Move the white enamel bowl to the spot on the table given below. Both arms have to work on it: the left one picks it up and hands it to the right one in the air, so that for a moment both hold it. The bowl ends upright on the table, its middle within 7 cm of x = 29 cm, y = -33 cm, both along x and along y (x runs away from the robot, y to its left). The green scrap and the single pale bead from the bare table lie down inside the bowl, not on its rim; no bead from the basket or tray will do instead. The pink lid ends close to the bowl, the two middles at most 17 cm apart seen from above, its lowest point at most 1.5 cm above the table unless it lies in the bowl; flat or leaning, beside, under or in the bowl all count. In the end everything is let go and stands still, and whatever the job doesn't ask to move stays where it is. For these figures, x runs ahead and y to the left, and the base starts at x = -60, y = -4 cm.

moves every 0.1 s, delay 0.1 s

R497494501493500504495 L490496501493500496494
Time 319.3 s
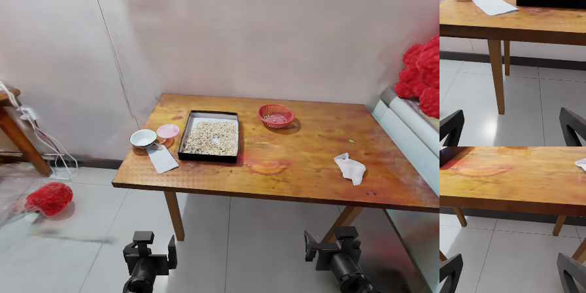C542 R574653326498534594600501502090e570646167 L454659325502537593600498499089e458646166 E500542

R494490501486500508495 L482493502487500492494
R492480503484500510490 L475485505486500491490
R492478504485500510494 L478483507486501491494
R492480504484500510491e573506535 L479486505485501491490
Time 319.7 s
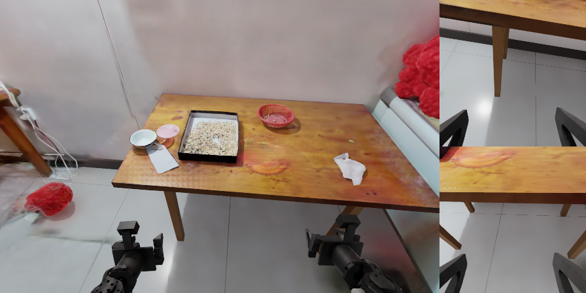C542 R572648325492553584599513501078e570649174 L446657324508556583599485500077e453648173 E500542

R492481504484500510495e623495540 L477486506485500491494e390489526
R492483501480498509491e650487550 L475486505485501492490e356472526
R493483498473498511494e650482565 L469489502480502491494e342457531
R490478497468497513490e658470579 L466488501474502488490e337445540
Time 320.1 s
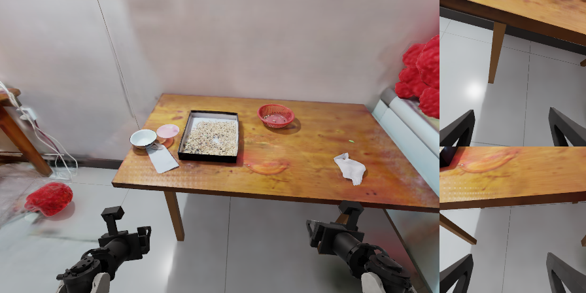C542 R571644328489556582597523497068e579650182 L441652326512562578597477503067e440649180 E500542

R484479497472494511494e655461580 L459485501469502486494e330431549
R493483491466496510500e753362619 L461488500472502489500e343431547
R495491489468496507500e737362613 L466492499475502491500e356432542
R497492485461497510494e733339624 L460490498471502489494e365429546
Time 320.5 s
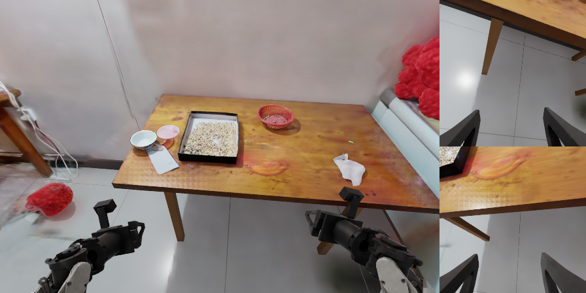C543 R567637331480558579595532501059e603648192 L438650325517567572595470505059e422643182 E500542

R501492482454498511494e725320632 L455486498467502487494e368421552
R509497479454500509500e708320624 L459487498471501489500e380422547
R516497476449502509495e694313623 L456484499470501489493e385415549
R523499474445503508495e679311618 L455482500470501489493e390410549
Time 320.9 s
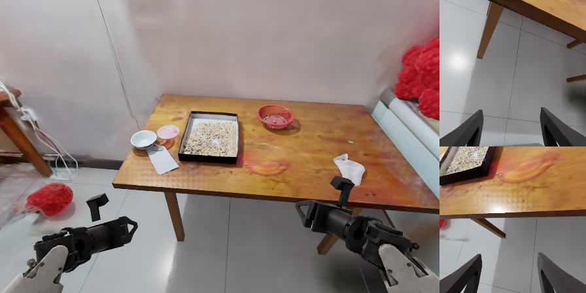C543 R558630333468558575591539509052e622641204 L434650325525575562593463508052e402634187 E500542

R530504474443505507500e663317612 L456485500471500489500e397411548
R537510474446507504500e644336597 L460489500475500492500e409417542
R544509474446509503494e622347579 L463488500477499492494e420411538
R550505475448510501494e602355563 L466486501479499493494e431405534
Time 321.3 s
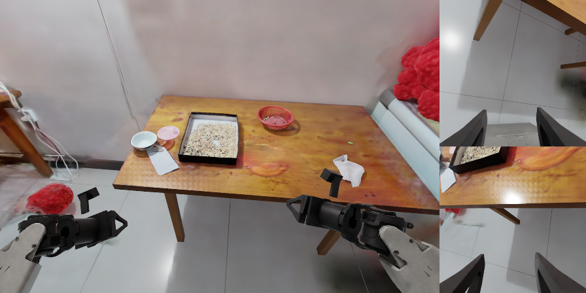C542 R554630334458565563587548509045e642627219 L431650329534582547589457511044e385618199 E500542

R554502477451511500500e584366548 L468486501482499494500e442403532
R554502481456512499500e565383534 L469488503484498495500e452407529
R551505485462511499500e547406522 L472493503487498496500e463417526
R544506490469510499500e529431511 L474497503489498497500e472429523
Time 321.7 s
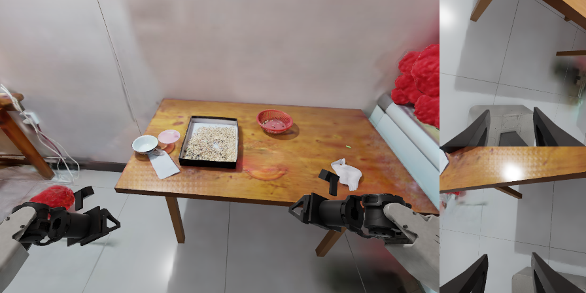C542 R553634330456577545586551496041e651613229 L423651327539585536587453517040e371605203 E500542

R533502497480507499500e513455503 L478498503492498499500e482442518
R517497503493503499500e503481499 L485494504497499501500
R501498499e499497497 L494491504
R497503496 L498497501
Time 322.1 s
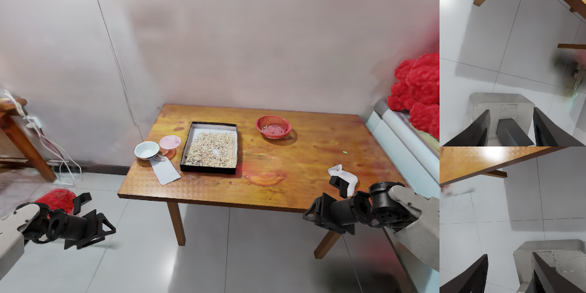C542 R565641332459586531585548478041e658603234 L418658330541587529585452523040e366594211 E500542

R500504497 L498503498
R501504498 L498504498
R501503498 L499502498
hold
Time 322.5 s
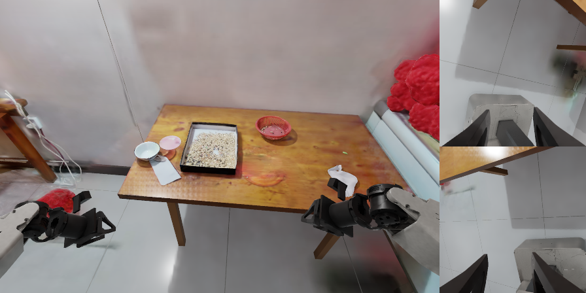C542 R564642331459586530585548478041e658604233 L418658330541587529585452522040e366594211 E500542

hold
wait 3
B505501500
B510502500
B515503500
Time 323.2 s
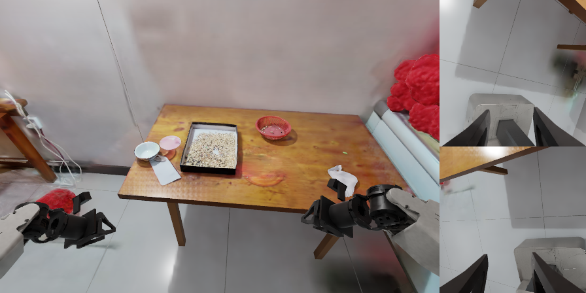C542 R564643331459586529585548478041e657604234 L418659330541587529585453522040e366594211 E500542

B518504500
B519505500
B519506500
B519506500
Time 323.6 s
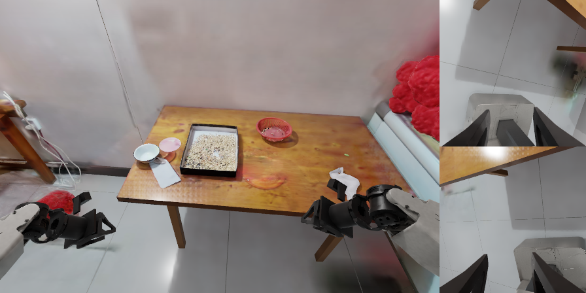C543 R565644328459586529585548478041e658606231 L419660327541587529585453522040e367596209 E500542

B519506500
B519506500
B519505500
B519505500
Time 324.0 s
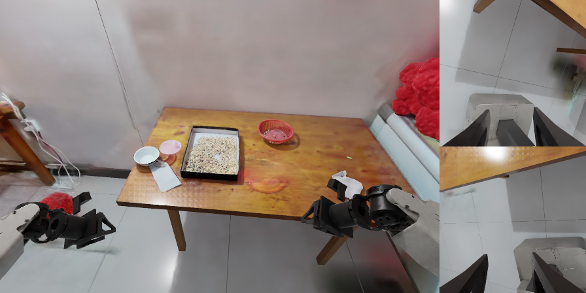C543 R563644331459586529585548478041e656605234 L417659330541587529585453522040e365595212 E500542

B519505500
B520506500
B520506500
B520506500
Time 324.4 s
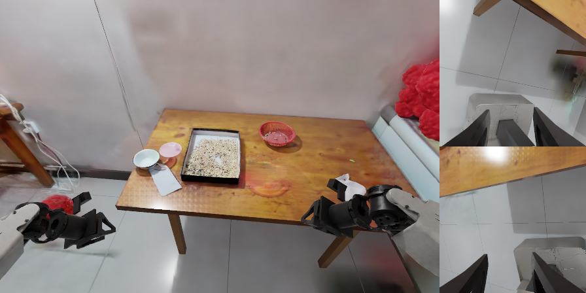C542 R568641332458586528586548480041e664603237 L422657328540587530585453524040e373592208 E500542

B519506500
B519506500
B519506500
B519506500
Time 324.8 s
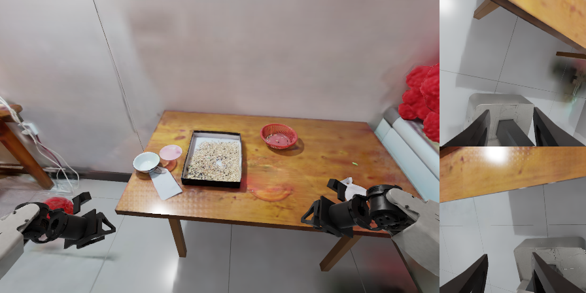C542 R562647329459586529585548478041e655609231 L416663329541587529585453522040e363599210 E500542

B519505500
B519505500
B519505500
B519506500
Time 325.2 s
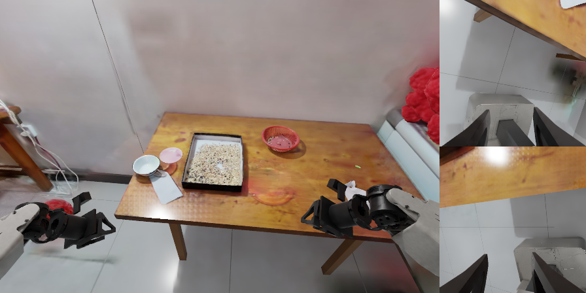C542 R562645330459586529585548478041e656607232 L416661329541587529585453522040e364597211 E500542

B520506500
B520506500
B520506500
B519506500
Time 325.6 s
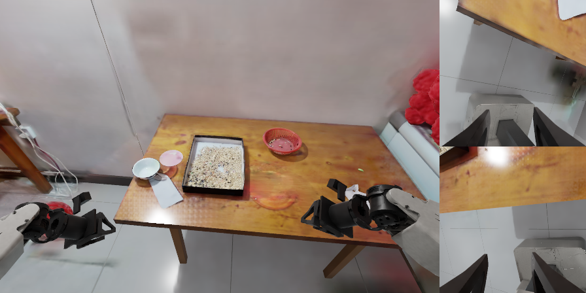C542 R566643328459586529585548478041e659605231 L420659327541587529585453522040e368595209 E500542

B519506500
B519506500
B519505500
B519505500
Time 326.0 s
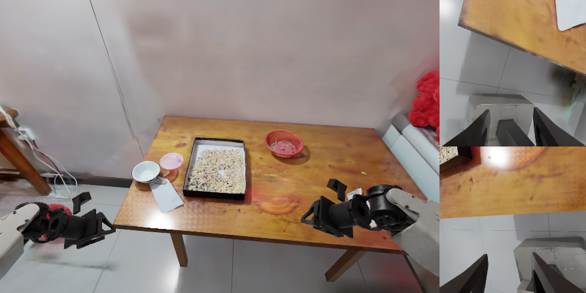C542 R563645329459586530585548477041e656606231 L417661330541587529585453522040e364596211 E500542

B519505500
B519506500
B519506500
B520506500
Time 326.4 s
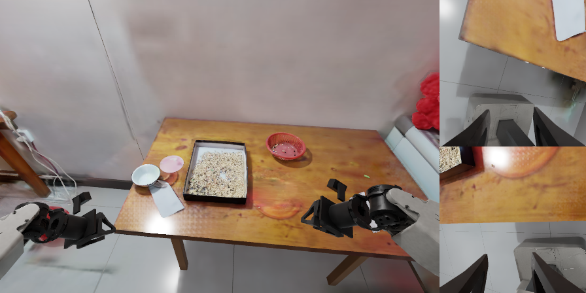C542 R565646326459586529585548478041e658608229 L419662325541587529585453522040e367597207 E500542

B520506500
B520506500
B519506500
B519506500
